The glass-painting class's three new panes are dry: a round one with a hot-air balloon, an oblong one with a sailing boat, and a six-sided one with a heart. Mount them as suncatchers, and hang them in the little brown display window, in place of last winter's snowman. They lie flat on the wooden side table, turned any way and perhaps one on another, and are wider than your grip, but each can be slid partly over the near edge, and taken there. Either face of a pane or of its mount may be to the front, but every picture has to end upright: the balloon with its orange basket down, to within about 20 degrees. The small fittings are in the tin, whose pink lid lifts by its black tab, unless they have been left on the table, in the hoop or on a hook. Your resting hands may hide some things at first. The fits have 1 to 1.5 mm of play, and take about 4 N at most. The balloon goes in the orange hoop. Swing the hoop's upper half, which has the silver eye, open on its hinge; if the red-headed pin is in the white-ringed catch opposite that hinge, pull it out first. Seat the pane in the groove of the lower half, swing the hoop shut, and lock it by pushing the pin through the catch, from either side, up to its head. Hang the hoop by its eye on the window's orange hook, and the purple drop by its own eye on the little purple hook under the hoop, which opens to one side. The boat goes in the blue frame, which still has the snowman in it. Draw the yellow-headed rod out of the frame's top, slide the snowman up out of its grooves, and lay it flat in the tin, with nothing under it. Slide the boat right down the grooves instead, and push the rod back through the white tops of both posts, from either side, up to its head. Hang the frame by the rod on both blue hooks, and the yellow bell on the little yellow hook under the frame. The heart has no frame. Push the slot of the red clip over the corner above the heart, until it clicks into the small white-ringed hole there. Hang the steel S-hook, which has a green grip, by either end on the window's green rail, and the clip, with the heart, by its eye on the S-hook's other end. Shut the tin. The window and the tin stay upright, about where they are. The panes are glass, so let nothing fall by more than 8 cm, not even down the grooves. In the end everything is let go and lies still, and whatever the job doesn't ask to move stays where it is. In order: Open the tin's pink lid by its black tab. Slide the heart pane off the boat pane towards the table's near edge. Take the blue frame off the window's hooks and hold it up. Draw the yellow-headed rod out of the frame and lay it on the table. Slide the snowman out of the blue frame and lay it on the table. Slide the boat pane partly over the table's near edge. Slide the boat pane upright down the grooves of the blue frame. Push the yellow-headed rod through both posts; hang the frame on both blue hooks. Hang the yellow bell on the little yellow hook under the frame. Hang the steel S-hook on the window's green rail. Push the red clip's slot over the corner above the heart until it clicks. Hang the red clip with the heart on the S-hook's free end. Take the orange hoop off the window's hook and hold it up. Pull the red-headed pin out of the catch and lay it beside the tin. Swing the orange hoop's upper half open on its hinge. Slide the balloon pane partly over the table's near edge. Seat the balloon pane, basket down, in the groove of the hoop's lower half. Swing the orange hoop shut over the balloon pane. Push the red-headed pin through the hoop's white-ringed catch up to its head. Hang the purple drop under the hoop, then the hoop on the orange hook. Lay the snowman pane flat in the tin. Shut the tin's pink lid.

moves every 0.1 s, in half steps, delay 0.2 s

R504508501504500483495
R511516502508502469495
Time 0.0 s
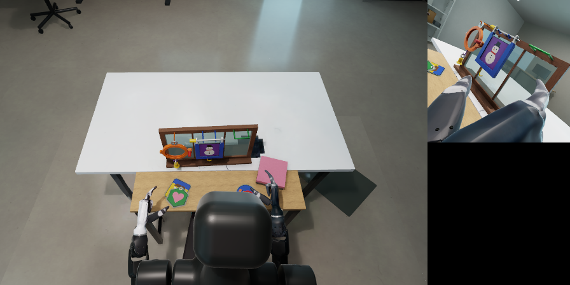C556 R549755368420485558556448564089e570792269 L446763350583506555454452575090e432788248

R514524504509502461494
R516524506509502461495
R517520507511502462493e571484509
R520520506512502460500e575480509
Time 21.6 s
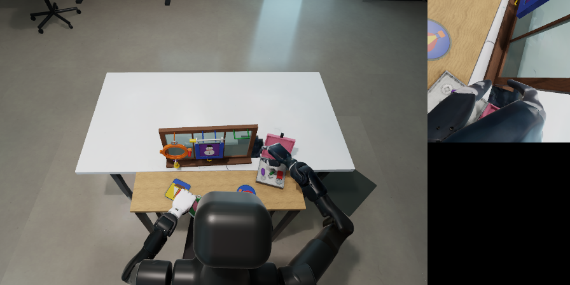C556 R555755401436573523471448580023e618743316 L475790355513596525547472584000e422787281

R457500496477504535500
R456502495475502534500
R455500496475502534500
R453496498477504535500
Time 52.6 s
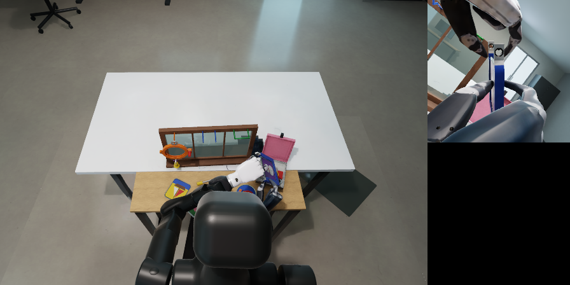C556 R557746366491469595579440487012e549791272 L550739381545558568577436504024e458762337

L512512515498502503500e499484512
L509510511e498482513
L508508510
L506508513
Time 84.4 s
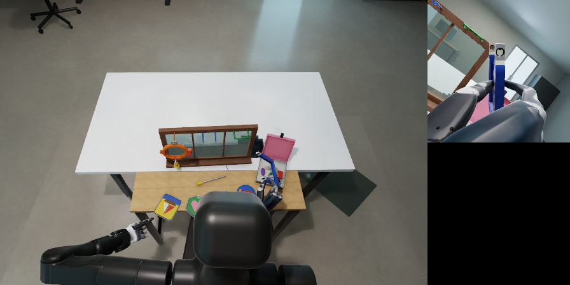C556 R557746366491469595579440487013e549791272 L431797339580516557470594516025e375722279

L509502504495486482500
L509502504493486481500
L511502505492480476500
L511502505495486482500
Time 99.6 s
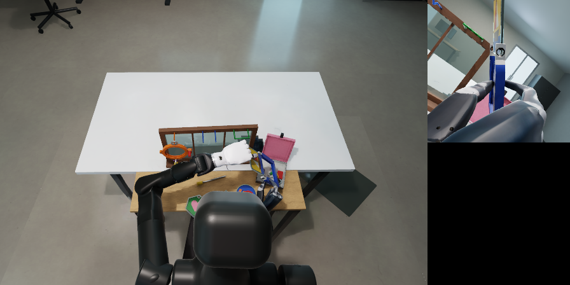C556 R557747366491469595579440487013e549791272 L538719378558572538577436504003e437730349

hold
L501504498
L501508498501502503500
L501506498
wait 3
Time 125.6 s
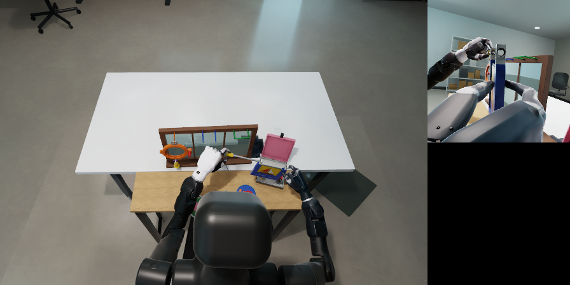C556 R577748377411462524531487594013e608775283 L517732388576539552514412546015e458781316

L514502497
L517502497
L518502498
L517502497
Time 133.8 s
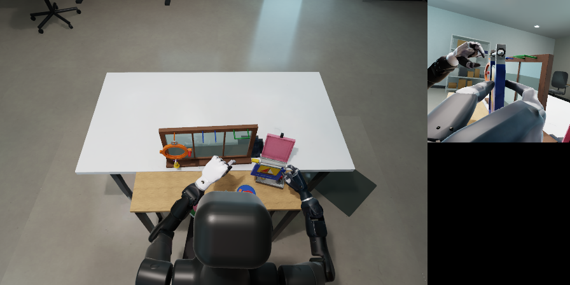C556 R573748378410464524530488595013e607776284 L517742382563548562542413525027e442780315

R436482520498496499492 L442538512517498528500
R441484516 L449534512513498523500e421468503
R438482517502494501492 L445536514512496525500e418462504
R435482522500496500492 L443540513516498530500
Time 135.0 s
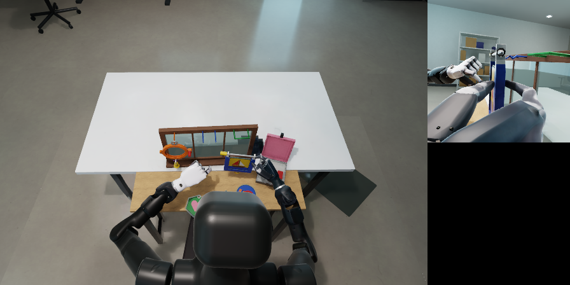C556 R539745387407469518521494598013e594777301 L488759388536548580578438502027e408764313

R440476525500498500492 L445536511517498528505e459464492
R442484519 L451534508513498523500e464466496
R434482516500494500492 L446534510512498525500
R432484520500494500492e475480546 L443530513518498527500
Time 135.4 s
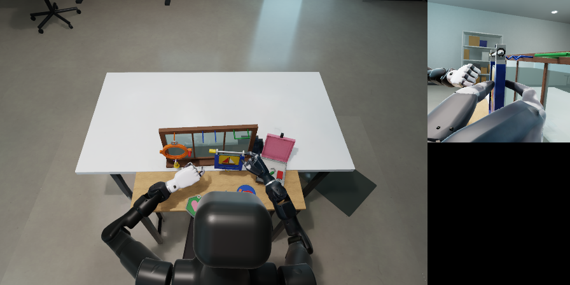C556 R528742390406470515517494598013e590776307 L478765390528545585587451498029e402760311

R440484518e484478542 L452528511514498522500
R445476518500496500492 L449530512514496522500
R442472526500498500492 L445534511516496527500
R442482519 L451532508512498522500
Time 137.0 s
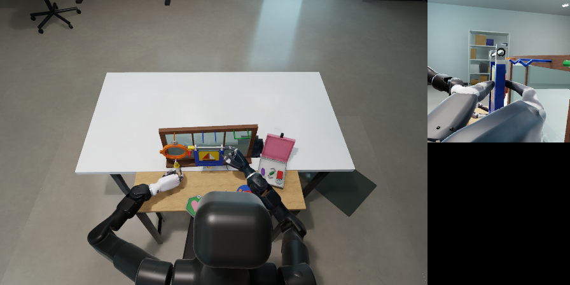C556 R510738396405471511513496599013e584769320 L452779396509523597600497491029e394753306

R495506497 L487510501504498505500e504512491
L491508499e503512492
Re508492506 L497504498
Re508492506 L501504498
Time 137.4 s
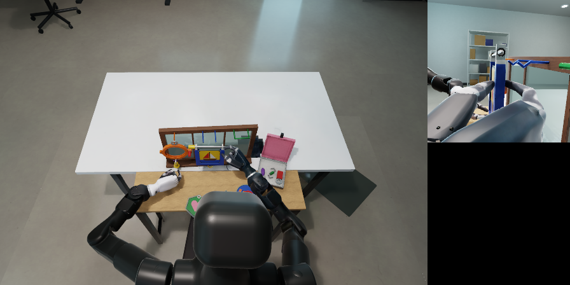C556 R509739395405471511512496599013e585768320 L449780396508521597600500492029e394753306

R503498502
R503496502
hold
hold
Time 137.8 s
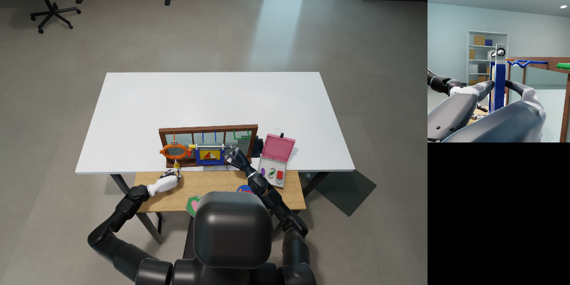C556 R510739395405471511513496599013e586767321 L449780396508521597600500492029e394754305

hold
hold
hold
R498500506500498500492
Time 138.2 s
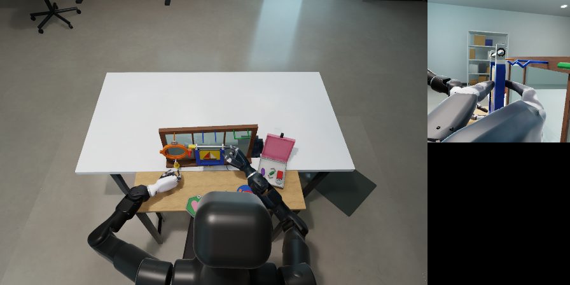C556 R510739395405471511513496599013e586767321 L449781396508522597600500492029e394754305

R499500512
R499500516499498502492
R497498515
R497498515
R496496509
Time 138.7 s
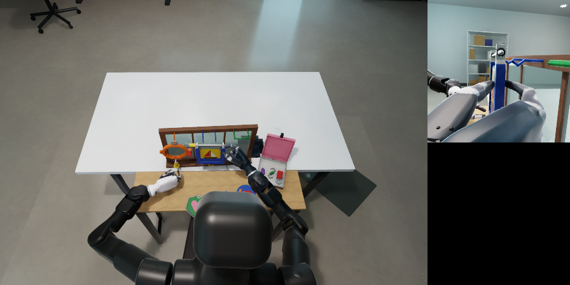C556 R511740398405471511513497599013e585766322 L449781396508522597600500492029e394754305

R493496510499496502492
R493496510
R494498513
R496498514
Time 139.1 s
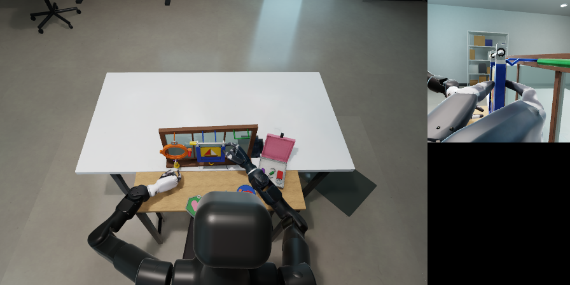C556 R511740401405471510512497599013e585765324 L449781396508522597600500492029e394754305

R493498510501498503492
R493498510
R493502510499496502492
R492504512
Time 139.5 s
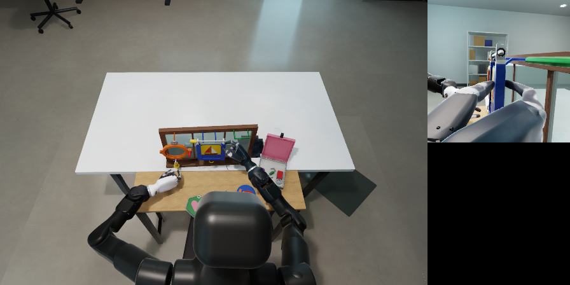C556 R511740403405470510512497599013e583764325 L449781396508522597600500492029e394754305

R495504511
R493506510
R493506507502496501492
R492510504
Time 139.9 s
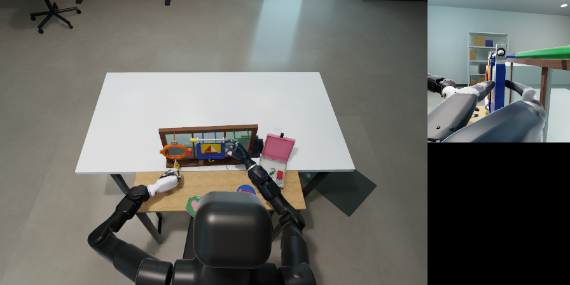C556 R511741406405470510511498599013e582763326 L449781396508522597600500492029e394754305

R492512504
R492512502
R493508500
R493508500
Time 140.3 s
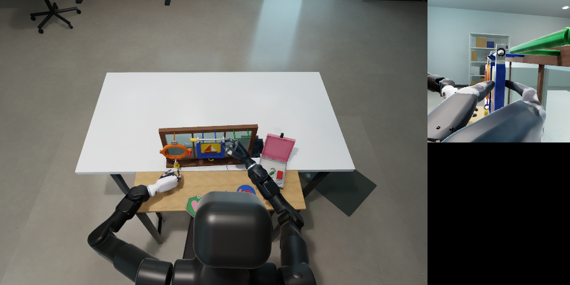C556 R510742407405469508510496599013e581763327 L449781396508522597600500492029e394754305

R494508498
R494508498
R496508499
R496508499
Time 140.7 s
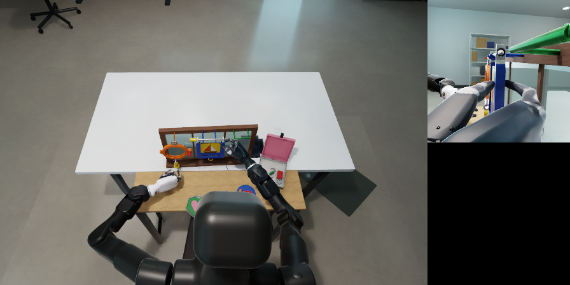C556 R510742407405469508509496599013e580763327 L449781396508522597600500492029e394754305

R498504499
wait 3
R500502500498498499514
R500502500498498499514
R502502501500500500509
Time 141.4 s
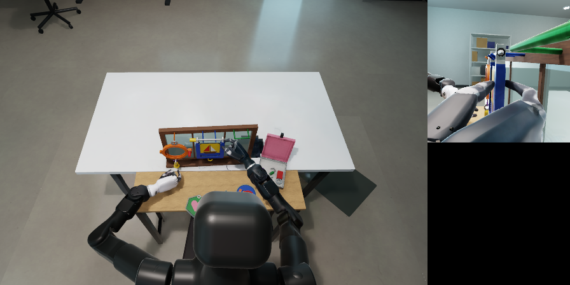C556 R510742407405469507509496600013e580763327 L449781396508522597600500492029e394754305

hold
hold
hold
hold
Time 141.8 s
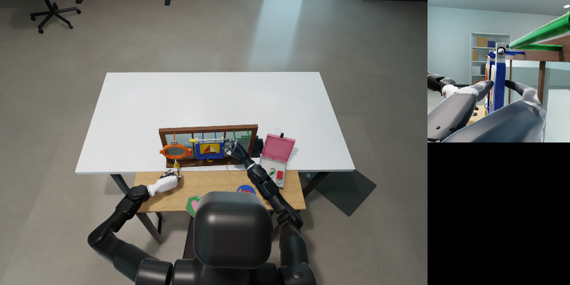C556 R510743407405469507509497600015e580763327 L449781396508522597600500492029e394754305

hold
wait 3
R513504499 L502500518
R528508497 L505500537
R541514496 L507498540
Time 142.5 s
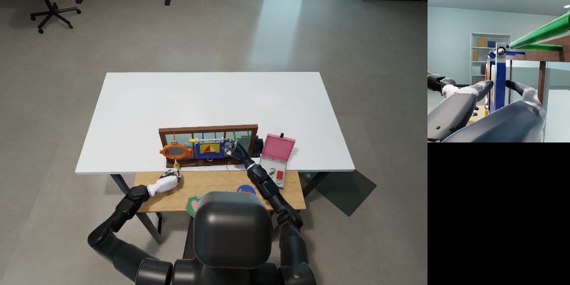C556 R510742407405469507508497600015e581763327 L449782397507522597600500492029e395754306

R549518499 L510490533
R546520499 L507494522
R539516499 L506496516
R532514499 L506498513
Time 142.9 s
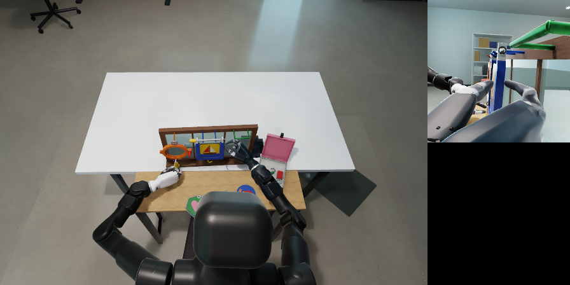C556 R516744406405469506507496600015e584763326 L449781403507522597600500493029e398755310

R526512500 L505498511
R519510501 L506498506
R512506501 L503500509
R507504500 L504502512
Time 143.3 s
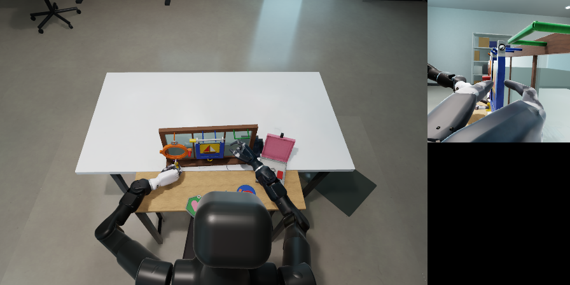C556 R520746406405469506508496600015e587763324 L450781405507522597600500493029e400755312

R504502501 L503502517e517510511
R503502499 L506498516e517510511
R503502499 L505496511
L502496504
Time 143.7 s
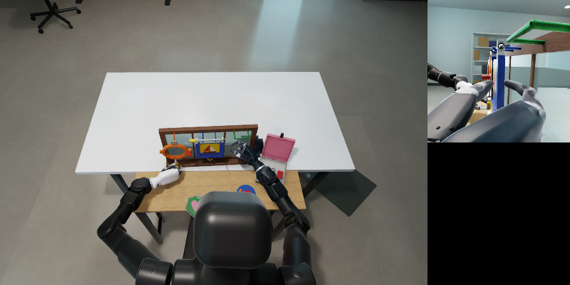C556 R520746406405469506508496600015e587763324 L450782407507522597600501492029e401756313

L502496501
L502496501
L502496501
L501496503
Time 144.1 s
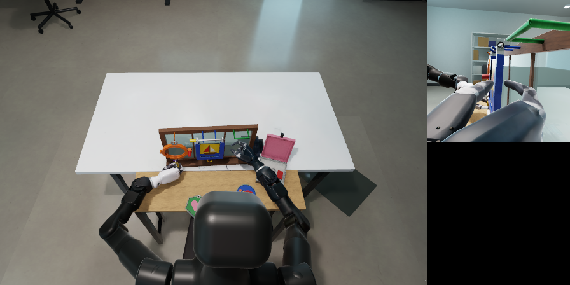C556 R521746406405469507508497600015e587764324 L450782407507522597600500492029e402757314

hold
hold
hold
hold
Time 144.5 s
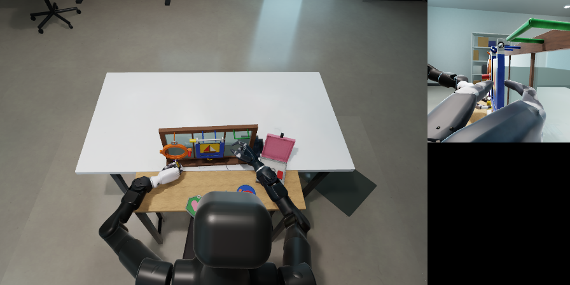C556 R521746406405469507508497600016e587764324 L450782407507522597600500492029e402757314

hold
hold
hold
hold
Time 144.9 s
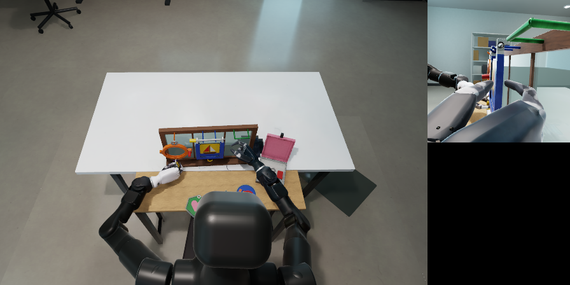C556 R521746406405469507508497600016e587764324 L450782407508522597600500492029e402756314

hold
hold
hold
hold
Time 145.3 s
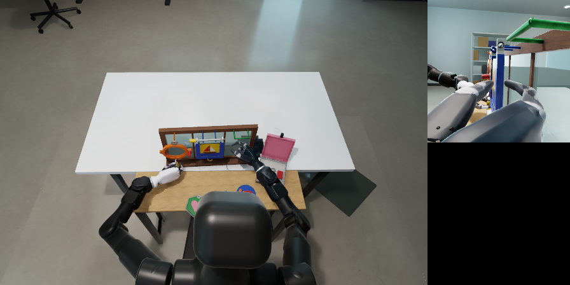C556 R521746406405469507508497600016e587764324 L450782407508522597600500492029e402756314

hold
hold
hold
hold
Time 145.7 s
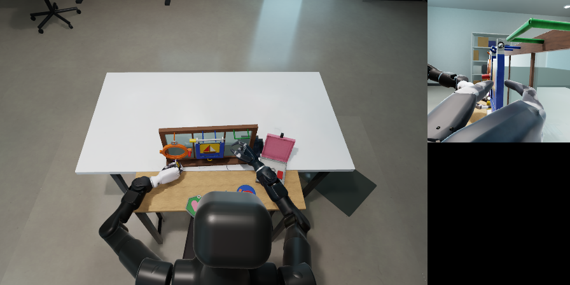C556 R521746406405469507508497600016e587764324 L450782407508522597600500492029e402756314

hold
hold
hold
hold
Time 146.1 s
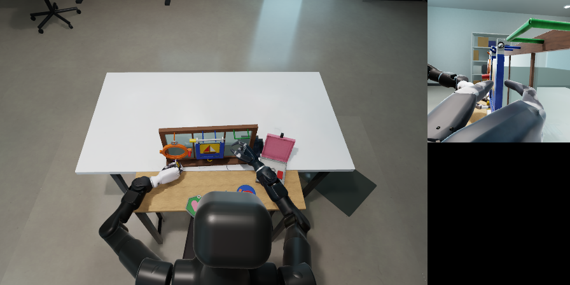C556 R521746406405469507508497600016e587764324 L450782407508522597600500492029e402756314

hold
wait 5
L500500500500500500467
L500500500500500500467
L501500498500500500488
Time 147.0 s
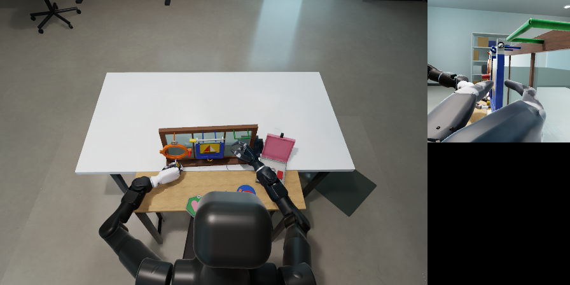C556 R521746406405469507508497600016e587764324 L450782407508522597600500492016e402756314

L500500500500500500488
L500500500500500500488
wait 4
L497494501
L496490499
L494484498
L490482501
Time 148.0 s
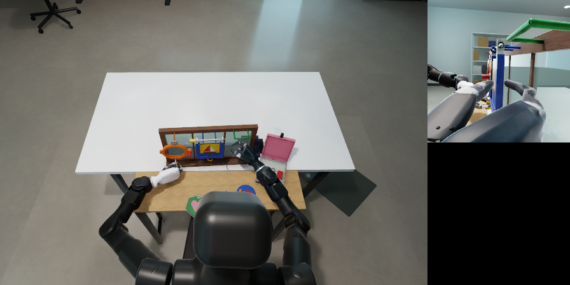C556 R521746406405469507508497600016e587764324 L451782407508522597600501492017e402756314

L487484501
L484486502
L488488499
L486490500
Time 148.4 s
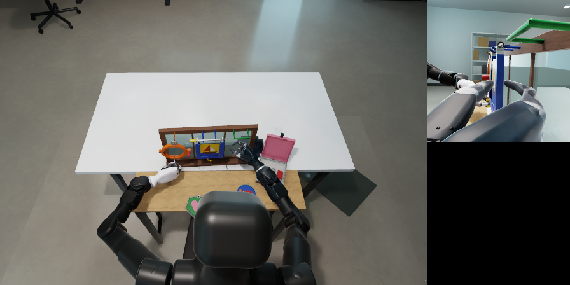C556 R521746406405469507508497600016e587764324 L449780407508522597600501492017e401755314

L487492498
L484494499
L482494498
L482496498
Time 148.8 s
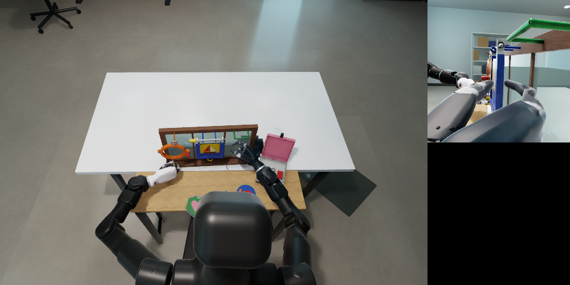C556 R521746406405469507508497600016e587764324 L447779407508522597600501491017e399754313

L484496494
L485496490
L486496488
L487498487
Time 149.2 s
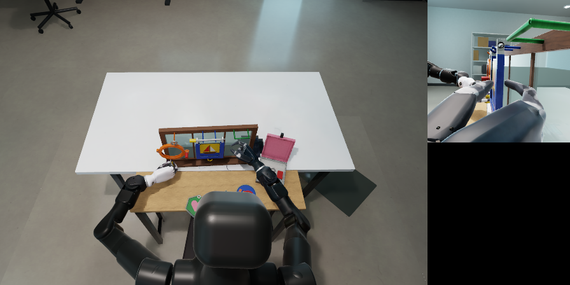C556 R521746406405469507508497600016e587764324 L444778406508522597600501492017e398753312

L487498487
L486498488
L490498493
L495498497
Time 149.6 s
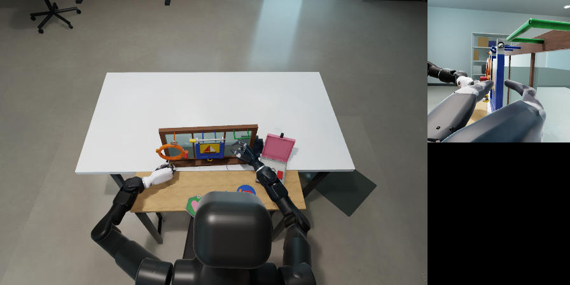C556 R521746406405469507508497600016e587764324 L442778404508522597600501492017e397753310

hold
L501496498
L500496500
hold
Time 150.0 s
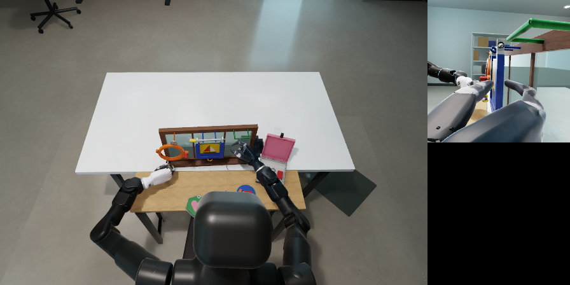C556 R521746406405469507508497600016e587764324 L442778404508522597600501492017e396753310

L498496499
hold
hold
hold
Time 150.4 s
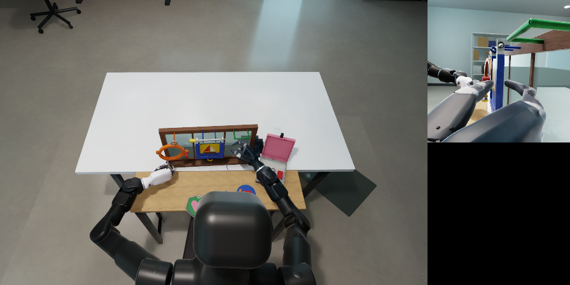C556 R521746406405469507508497600016e587764324 L442778403508522597600501492017e396753310

hold
hold
hold
hold
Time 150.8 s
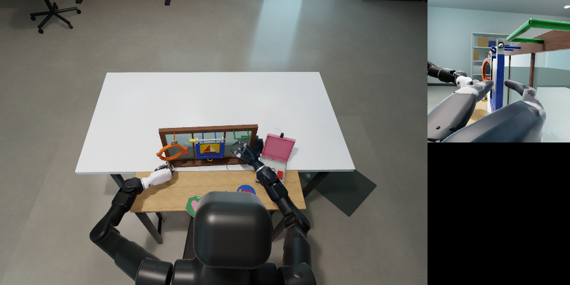C556 R521746406405469507508497600016e587764324 L442778403508522597600501492017e396753310

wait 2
L502504504
L504510505
L506510509
L513510509
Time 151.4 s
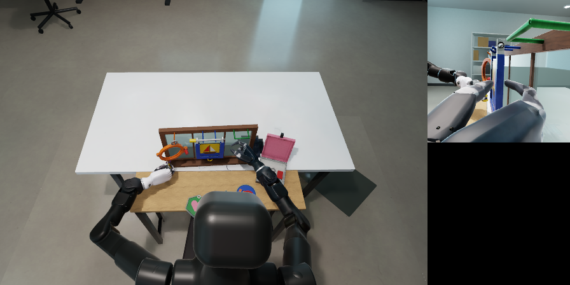C556 R521746406405469507508497600016e587764324 L441778404507522597600500493017e396753310

L513510506
L513508506
L513508509
L512506508
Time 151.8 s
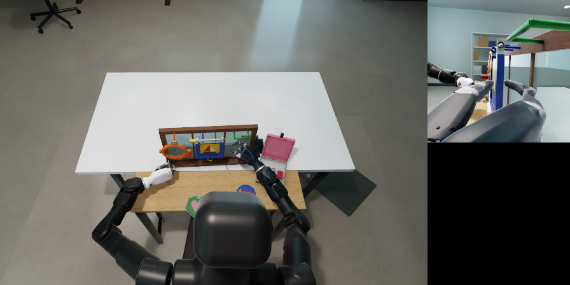C556 R521746406405469507508497600016e587764324 L443779405507522597600500493017e398754311

L513506509
L513508509
L512508508
L508504506
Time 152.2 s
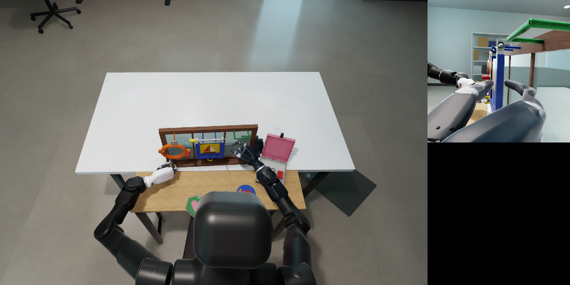C556 R521746406405469507508497600016e587764324 L444779407507522597600500492017e399754312

L505500503
L503498502
L503496502
L502494501
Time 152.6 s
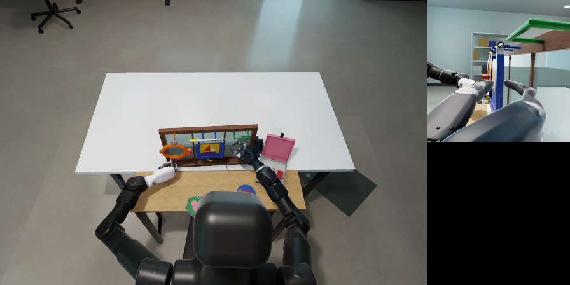C556 R521746406405469507508497600016e587764324 L445779407508521597600499492017e400754313

L502494501
hold
hold
hold
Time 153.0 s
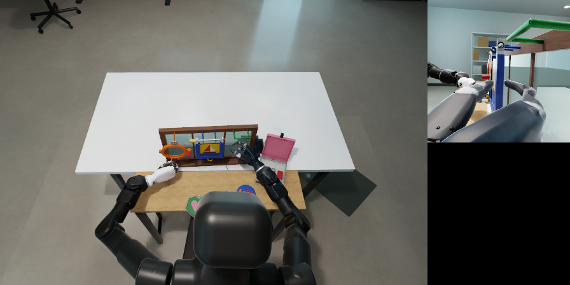C556 R521746406405469507508497600016e587764324 L446778407508521597600500492017e399754313

hold
hold
hold
hold
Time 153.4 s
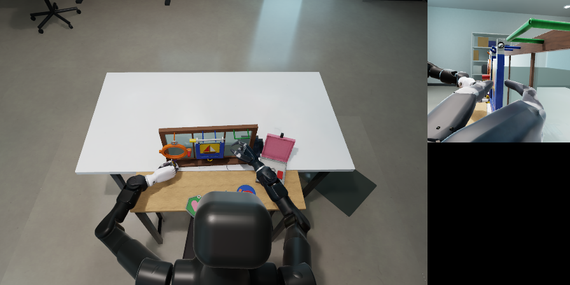C556 R521746406405469507508497600016e587764324 L446778407508522597600500492017e399754313

hold
L491502499
L481504499
L477504492
L480500487
L486500486
